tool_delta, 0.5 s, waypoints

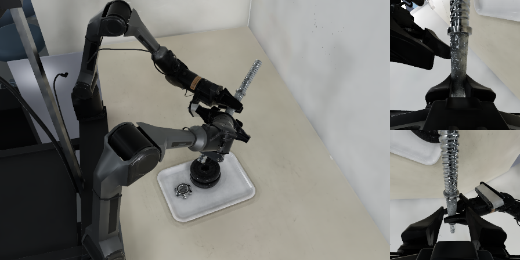R 81 801 801, 10 53 84, -86 -39 34, 50. L 126 803 850, 83 15 -54, 17 85 49, 22. Camera 994, 0 73 69, 100 0 0

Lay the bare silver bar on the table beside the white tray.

R508493537502501500499 L500500500500500500478
